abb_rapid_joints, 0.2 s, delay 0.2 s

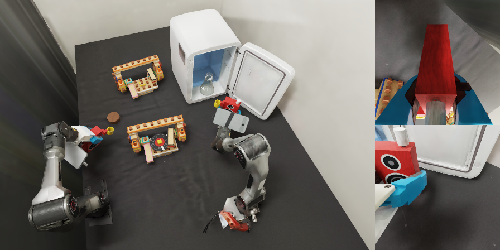R joints 9 103 -34 58 -54 120, 474 -301 61, 87 -34 -35, -39 -92 -7, 87. L joints 88 66 -53 -6 60 14, 293 347 135, 39 0 -92, 62 74 27, 34. Camera -191 -45 1030, 51 -3 -86, -3 -100 1
T_ROB_R: MoveAbsJ [9.1,103.2,-33.9,57.7,-54.5,120.0], vmax, fine, tool0;
T_ROB_R: g_MoveTo 87.2;
T_ROB_L: MoveAbsJ [88.2,65.9,-53.1,-6.2,60.0,14.4], vmax, fine, tool0;
T_ROB_L: g_MoveTo 34.3;

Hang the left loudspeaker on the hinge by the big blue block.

T_ROB_R: MoveAbsJ [23.4,106.1,-46.6,93.6,-67.8,100.1], vmax, fine, tool0;
T_ROB_R: g_MoveTo 46.4;
T_ROB_L: MoveAbsJ [88.3,58.5,-44.9,-24.0,66.3,25.4], vmax, fine, tool0;
T_ROB_L: g_MoveTo 0.0;
